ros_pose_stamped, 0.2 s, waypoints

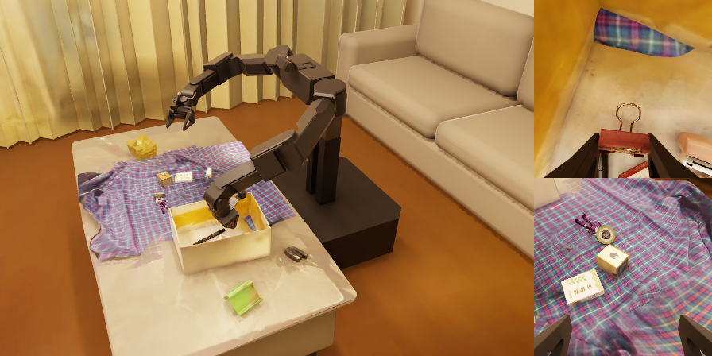R 611 -229 183, 60 62 -50, 72 -70 0, 76. L 577 326 50, -36 -19 -91, -27 96 -10, 33. Base. Camera 1033 1644 1200, -34 -75 -56, -91 42 0
right_pose: {position: {x: 0.6114, y: -0.2286, z: 0.1829}, orientation: {x: -0.799, y: -0.337, z: -0.459, w: 0.196}}
right_gripper: {position: 0.0760}
left_pose: {position: {x: 0.5771, y: 0.3255, z: 0.0498}, orientation: {x: 0.123, y: -0.970, z: 0.075, w: 0.197}}
left_gripper: {position: 0.0332}
base: {forward: 0.0000, left: 0.0000, turn_left: 0.000}

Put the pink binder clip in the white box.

right_pose: {position: {x: 0.6114, y: -0.2284, z: 0.1829}, orientation: {x: -0.798, y: -0.337, z: -0.459, w: 0.196}}
right_gripper: {position: 0.0769}
left_pose: {position: {x: 0.5761, y: 0.3290, z: 0.0394}, orientation: {x: 0.128, y: -0.969, z: 0.075, w: 0.197}}
left_gripper: {position: 0.0280}
